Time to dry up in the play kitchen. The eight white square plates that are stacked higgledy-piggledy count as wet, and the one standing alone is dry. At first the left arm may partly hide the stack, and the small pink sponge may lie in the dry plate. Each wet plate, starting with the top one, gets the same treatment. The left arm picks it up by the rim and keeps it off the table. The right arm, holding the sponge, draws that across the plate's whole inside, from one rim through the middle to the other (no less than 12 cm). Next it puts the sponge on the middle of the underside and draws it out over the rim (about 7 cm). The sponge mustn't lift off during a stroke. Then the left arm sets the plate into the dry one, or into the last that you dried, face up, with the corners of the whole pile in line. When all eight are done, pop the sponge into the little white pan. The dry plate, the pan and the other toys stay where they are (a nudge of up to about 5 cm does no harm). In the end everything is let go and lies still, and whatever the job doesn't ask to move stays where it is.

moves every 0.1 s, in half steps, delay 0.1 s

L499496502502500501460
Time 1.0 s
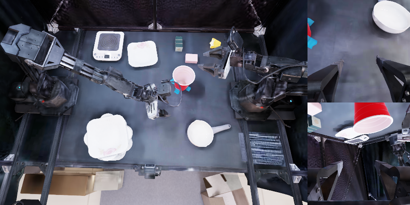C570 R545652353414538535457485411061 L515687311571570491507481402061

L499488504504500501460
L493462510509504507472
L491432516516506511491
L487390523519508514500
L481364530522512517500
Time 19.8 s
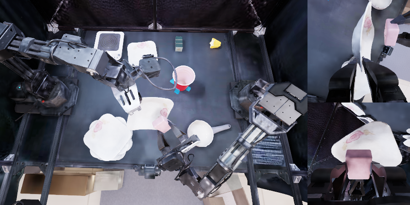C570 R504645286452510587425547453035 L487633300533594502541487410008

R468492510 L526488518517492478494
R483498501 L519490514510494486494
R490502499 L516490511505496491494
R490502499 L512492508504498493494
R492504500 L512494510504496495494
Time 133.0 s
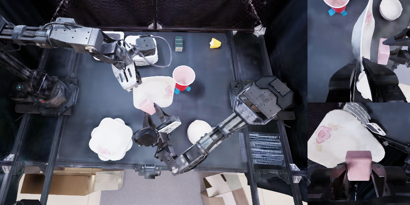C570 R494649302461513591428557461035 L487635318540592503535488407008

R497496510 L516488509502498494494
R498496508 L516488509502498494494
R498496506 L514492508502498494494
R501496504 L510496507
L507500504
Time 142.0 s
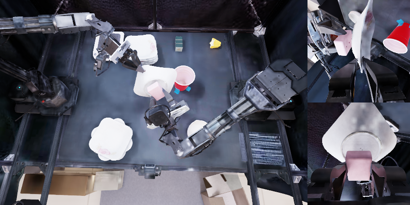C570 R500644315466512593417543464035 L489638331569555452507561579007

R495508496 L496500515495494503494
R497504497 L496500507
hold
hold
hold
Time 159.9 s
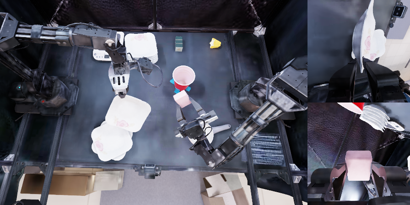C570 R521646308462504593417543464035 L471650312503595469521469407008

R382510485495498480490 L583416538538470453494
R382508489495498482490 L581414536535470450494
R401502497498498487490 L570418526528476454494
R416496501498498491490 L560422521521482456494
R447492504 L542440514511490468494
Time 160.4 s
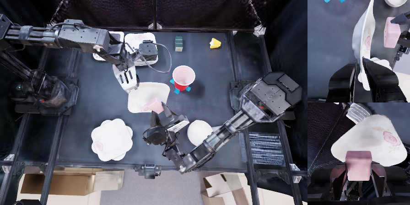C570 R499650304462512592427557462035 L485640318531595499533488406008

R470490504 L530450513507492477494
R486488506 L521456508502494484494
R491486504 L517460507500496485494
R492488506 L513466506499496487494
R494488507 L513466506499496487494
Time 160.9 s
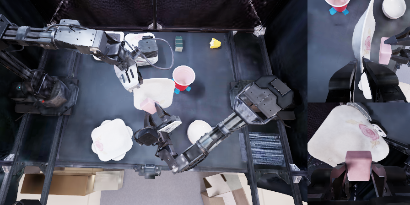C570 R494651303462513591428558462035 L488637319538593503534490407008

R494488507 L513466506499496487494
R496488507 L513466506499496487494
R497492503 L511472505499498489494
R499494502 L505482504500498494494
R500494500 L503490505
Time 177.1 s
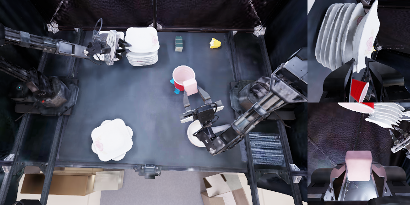C570 R531645320471498596407522472035 L471669383566553552536416540018

L503510490
L503510490
L500508492
L500506494
L501504496
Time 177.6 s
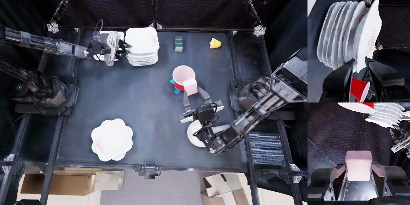C570 R531645320471498596407522472035 L471670382566554551537416540018

hold
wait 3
L499498498
L497498495
L489492488
L483488481
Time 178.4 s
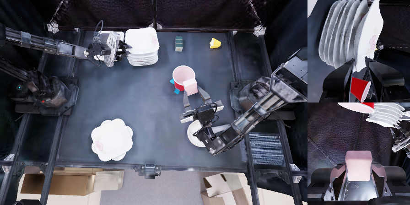C570 R531645320471498596407522472035 L471670381566555551537417541018

L475486470502502501500
L471488463
L493500446500518506500
L515510434498534514500
L542526410498558522500
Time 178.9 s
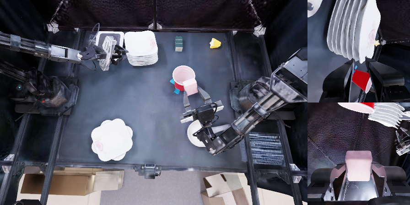C570 R531645320471498596407522472035 L468670373568557546544418537018

L566530392497574524500
L574532380497588524500
L567534374498596522500
L553526374496596515500
L540522376492594512500
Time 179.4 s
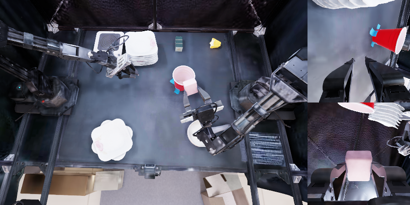C570 R531645320471498596407522472035 L480678347570572501572430500018

L521514381490596507500
L508510386490598505500
L493500394485596500500
L482496403482594497500
L470488415479592492500
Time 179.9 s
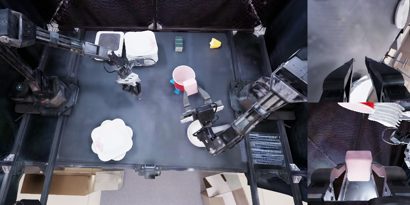C570 R531645320471498596407522472035 L481683321545574450558433454018

L462482423476592489500
L454474435468590487500
L448468448464588488500
L445462466460582487500
L444456476456578485500
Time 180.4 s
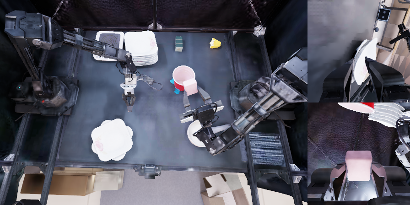C570 R531645320471498596407522472035 L471681306501558418515419443018

L455458489460562488500
L466462496465548490500
L481470501477528491500
L494476498487514494500
L501482498493504496500
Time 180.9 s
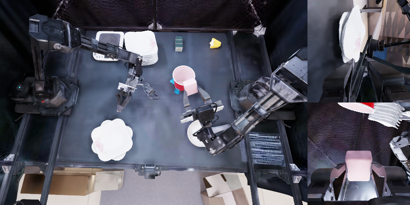C570 R531645320471498596407522472035 L461676305470538413492408463018

L505484497495502495500
L505484497495500495500
L505486497495500495500
L505486497495500495500
L505486497
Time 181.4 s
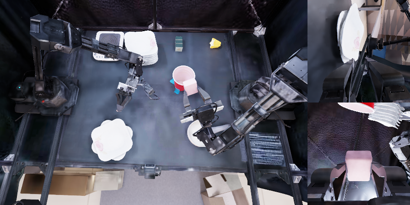C570 R531645320471498596407522472035 L461676304469537412491407464018

L504490499
L502492501
L502494501
L502496501
L502496501
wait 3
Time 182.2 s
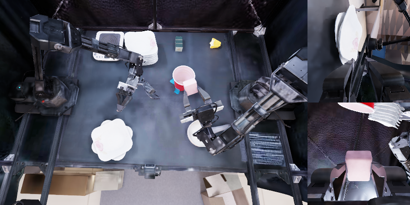C570 R531645320471498596407522472035 L462675304469536412490407465018

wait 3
L499530498
L497560495
L495556495
L490558493501500504500
L488560490
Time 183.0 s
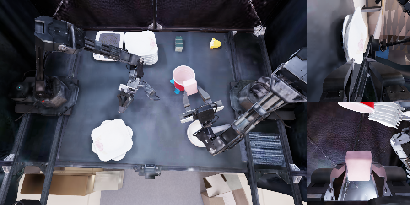C570 R531645320471498596407522472035 L463680304471538412486407465018

L488550492500502506500
L483534479500502506500
L480520469500502506500
L478518467498502506500
L479514471
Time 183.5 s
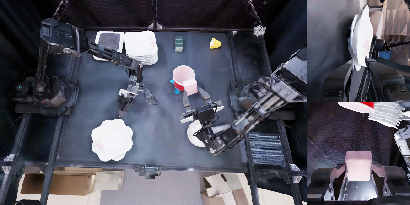C570 R531645320470498596407522472035 L461686301471538412486407465018

L482512476
L485510479
L485508479
L488506484
L486506484
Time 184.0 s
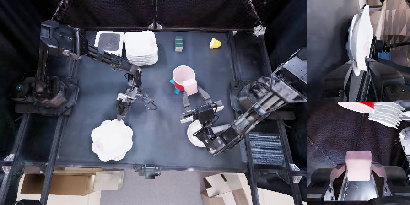C570 R531645320470498596407522472035 L460687297470537412487407465018

L487508482
L486508484
L487508488
L488504492
L489504495
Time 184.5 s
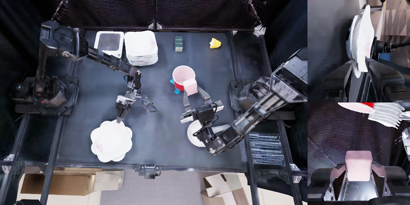C570 R531645320470498596407522472035 L459688295471537412487407465018

L489504495
L489504495
L493502496
L495502496
hold
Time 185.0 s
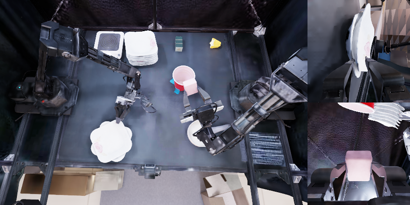C570 R531645320470498596407522472035 L458688295470537412488407465018

hold
hold
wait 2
L500500500502500501482
L500500500502500501482
L502500501500500500493
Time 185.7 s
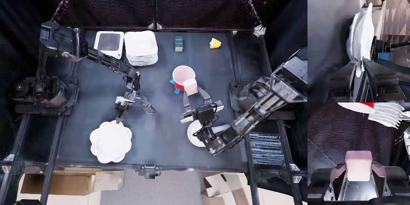C570 R531645320470498596407522472035 L458689294470537412488407465008

L499500502500500500494
L499500502499500502494
L502496501
L502492501
R500500500 L502474501
R499500498 L504456501
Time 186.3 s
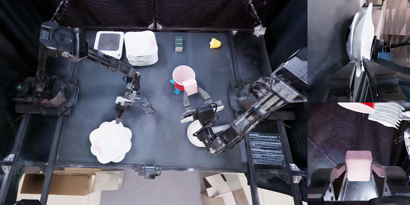C570 R531645320470498596407522472035 L458688294469537412489407465008

R486496484499500498490 L509432505507502498494
R473494470499498496490 L512420510513504499494
R452486443498498491490 L527408522536508498494
R438478420497496489490 L538402534557510496494
R431474407496496486490 L552400544580496490494
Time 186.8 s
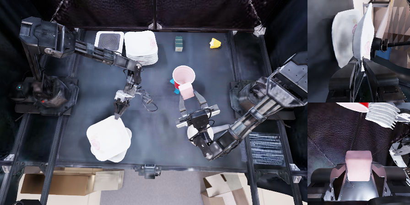C570 R526644314470500595408527471035 L460674297465549420490413451008

R430472403494496486490 L562400553590482482494
R435476415496496486490 L572400560591464472494
R441478429495496488490 L579398566586452460494
R440492470495496490490 L585396568576440447494
R436502505496496493490 L591392568566436436494
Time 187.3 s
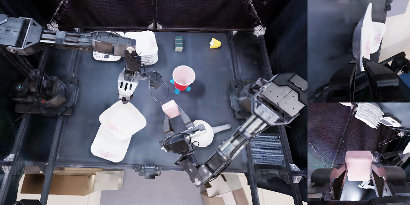C570 R512641296468506594414540468035 L472654308487592464500464407008

R430514542496498493490 L590392563551440429494
R426520570496500493490 L590392557542446425494
R442518567497500495490 L573410544528462437494
R457512550497498497490 L554432530518476451494
R476504526 L532464519510488472494
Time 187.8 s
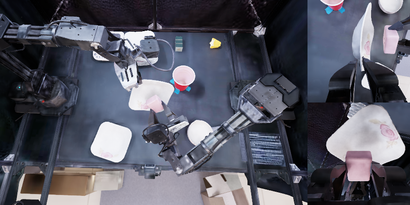C570 R499646304466510594418546466035 L488635319538593501529489405007

R487498515 L521480512506494485494
R494496507 L514488508504496493494
R495494509 L512492508502498494494
R498496508 L513490506502498494494
R496494507 L514490508502498494494
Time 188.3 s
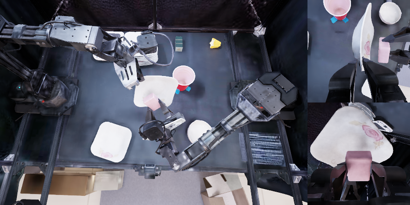C570 R497646306465511593419547464035 L490633320544590505531490405007

R498494508 L512492508
R498496506 L509494505
R499494504 L508496502
R500496500 L506496502
R500496500
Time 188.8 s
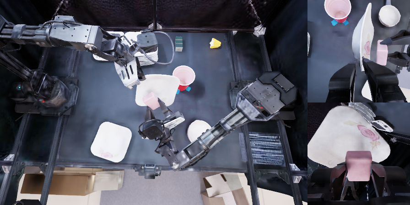C570 R497646307465511593419547465035 L491631320546589505531490405007

R500496500
R501496498
hold
hold
R500496500
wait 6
R498500499
R495502496
R478514490501500498490
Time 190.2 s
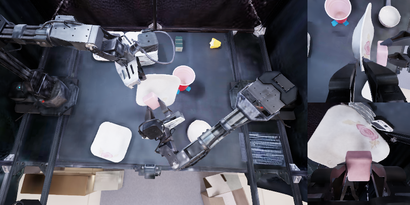C570 R497646307465511593419546465035 L491631321546589506531490405007

R465524486503498497490
R451542482504498495490
R445550482504498493490
R450548494504498495490
R459544507
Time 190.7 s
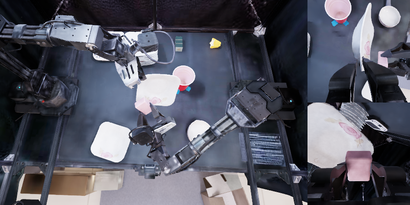C570 R489650303464511593420548464035 L491631321546589506531490405007

R473536523
R482532532
R489524530
R495526524
R504516514
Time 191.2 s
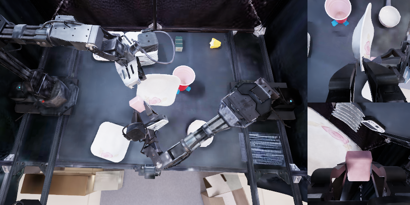C570 R484655307464511593420548463035 L491631321546589506531490405007

R509510511
R520500516
R527490520 L499500496
R533484524 L499500496
R537486525 L500500494
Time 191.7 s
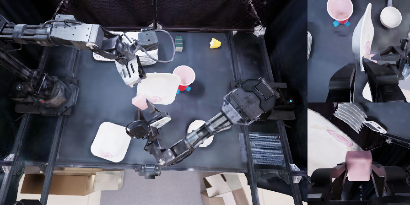C570 R487654309464510593421549464035 L491631322546589507532491406007

R536490533 L500500494
R534492541 L499500496
R533496545 L499500496
R532498547
R534496543
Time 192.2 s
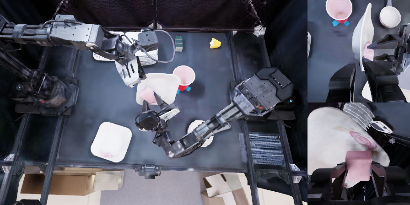C570 R494650315463510592421549463035 L491632321546589506531490406007

R534494541
R536490533
R537490529
R537488523
R538486519
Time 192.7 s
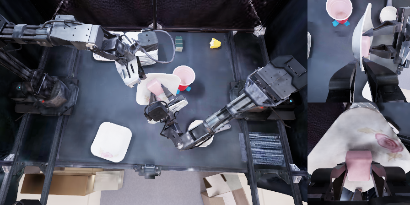C570 R500646321463510592421549463035 L491631321546589506531490406007

R541484510
R545480504
R545476502
R545476502
R544480506502504494490
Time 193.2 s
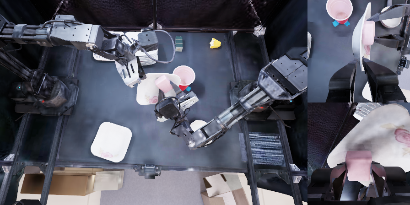C570 R508640321462511592421548462035 L491631321546589506531490406007

R542484512502502494490
R541488516
R539492517
R529500516504504495490
R521504512504504495490
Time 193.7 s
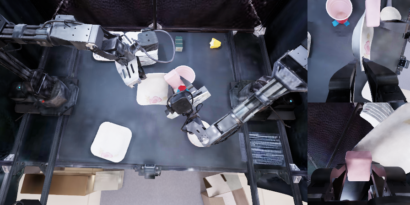C570 R516634323462511592421547462035 L491631321546589506532490406007

R515506498504502495490
R515506485504502495490
R530496461506498500490 L500500500506512502494
R543486435509494507490 L499502504510522501494
R565476425512486516490 L497504512520548502494
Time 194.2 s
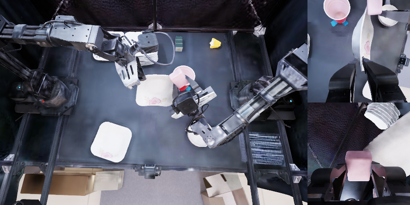C570 R520632320463509593420547464035 L491632320546589505526491404007

R580476429515482521490 L497508518529568502494
R573482448513484518490 L495506526533582501494
R557490462513488514490 L495504532536588498494
R533500480509494507490 L495502534537590496494
R515506490508496500490 L495500532535592493494
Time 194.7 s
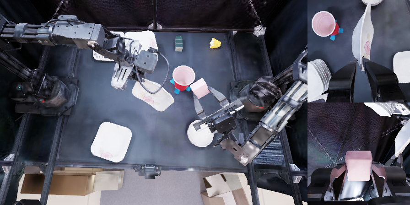C570 R534625309454498589417537458035 L490634320545589497462516409007

R504512495507498498490 L496498528536592490494
R500514494505498497490 L496498528535590487494
R485520494506498500490 L497496526534590485494
R471526494506496502490 L496496528535588485494
R441540502507494506490 L499494527535586481494
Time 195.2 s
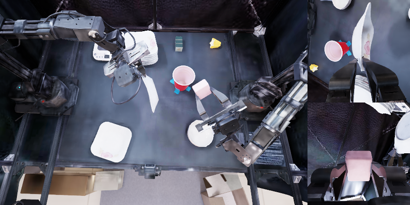C570 R535625308453496588417536457035 L489635323545588487413541473007

R417550507506492508490 L499494525535586479494
R399562517505492510490 L498494522536586475494
R392568521504490509490 L497494524536586475494
R393574526503488505490 L497492524535580473494
R398576529503488505490 L498492522535576473494
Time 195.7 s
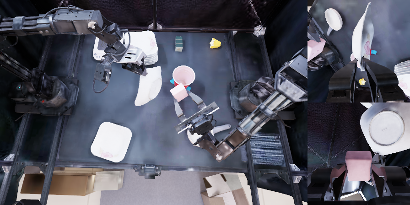C570 R516636310447490584418531452035 L489635325548585479433551553007

R420568527502490501490 L498494520527558479494
R441554523500494500490 L497494518519542483494
R465536513 L497498518509518492494
R481522507 L497498518501504496494
R491512502 L498498516
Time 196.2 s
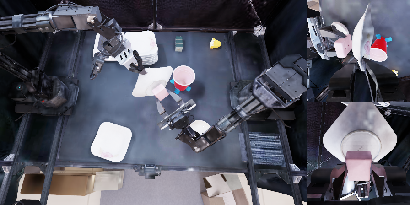C570 R503646315443489581420529448035 L490634326550583474469545583007

R496510501 L495500517498494499494
R496510501 L497500518498494499494
R496510501 L498500516498494501494
R496510501 L496500513
R497508503 L498500508
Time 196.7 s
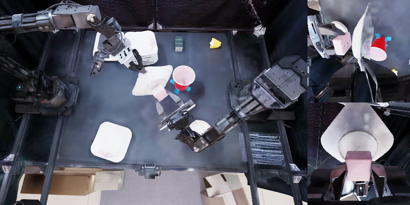C570 R503647315442489581420529447035 L489634328551582474468546583007

R499504502
R499504502
R499502502
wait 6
R500502500503498503490
R502504501505498505490
R500514508511496513490
